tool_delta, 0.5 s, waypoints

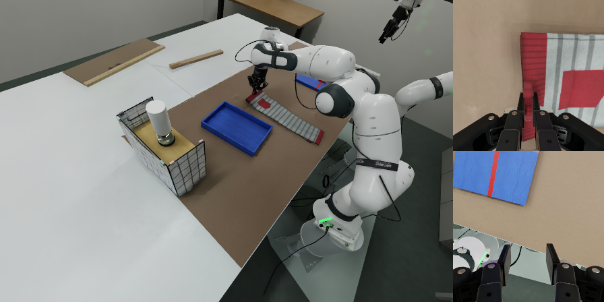R 998 389 1189, 0 100 0, 37 0 93, 40. L 250 664 939, 1 100 -1, 78 -1 -62, 12. Camera 717, 9 81 58, 99 -11 0

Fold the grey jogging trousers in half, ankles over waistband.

R500500500500500500500 L501497501502500502488
